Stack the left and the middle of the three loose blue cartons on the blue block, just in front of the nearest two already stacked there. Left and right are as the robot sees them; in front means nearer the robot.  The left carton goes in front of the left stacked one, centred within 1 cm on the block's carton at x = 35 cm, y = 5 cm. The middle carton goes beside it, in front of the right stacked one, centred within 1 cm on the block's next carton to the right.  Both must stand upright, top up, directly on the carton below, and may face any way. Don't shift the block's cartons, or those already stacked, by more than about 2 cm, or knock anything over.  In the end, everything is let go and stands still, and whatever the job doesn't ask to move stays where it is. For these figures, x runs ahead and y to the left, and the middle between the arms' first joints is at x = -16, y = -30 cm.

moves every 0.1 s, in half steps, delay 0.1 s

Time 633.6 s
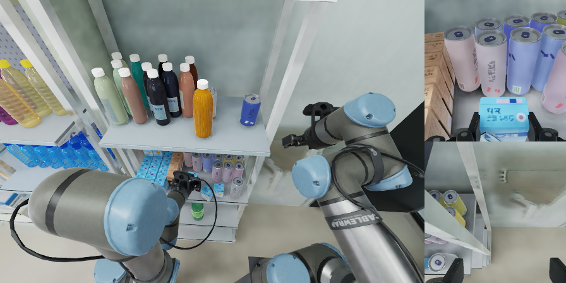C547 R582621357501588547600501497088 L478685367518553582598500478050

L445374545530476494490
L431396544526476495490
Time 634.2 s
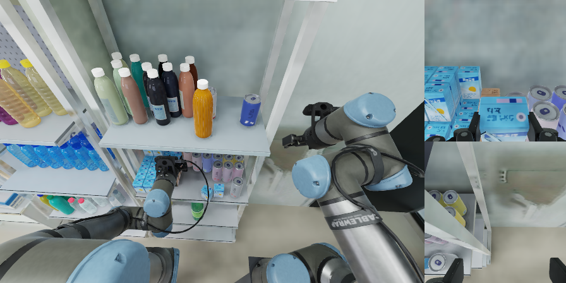C547 R582621357501588547600501497088 L454664379499539592600500501050

L356538540480476498490
L373556537474478498490
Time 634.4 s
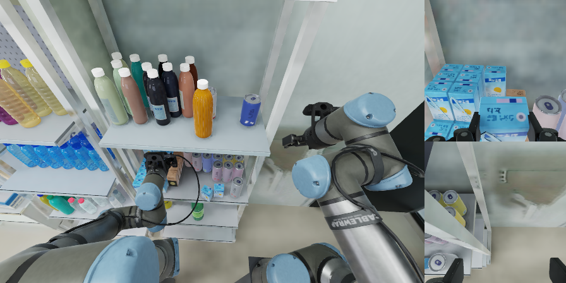C547 R582621357501588547600501497088 L440667382493544590600500508050

L411554532472482498490
L443548526476486497490
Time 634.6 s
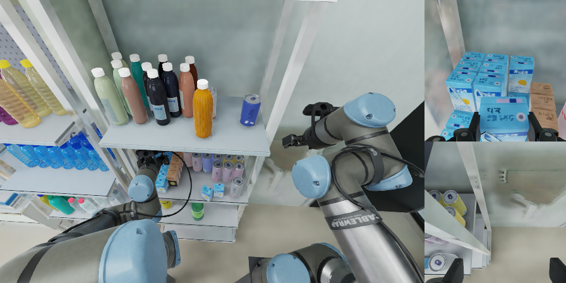C547 R582621357501588547600501497088 L431673385487553584599500515050

L476524515486494497490
L490510508
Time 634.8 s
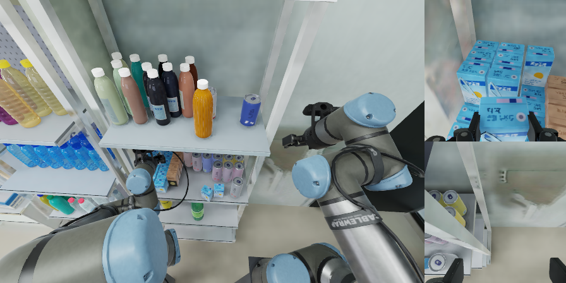C547 R582621357501588547600501497088 L428676387486558580598500518050

hold
hold
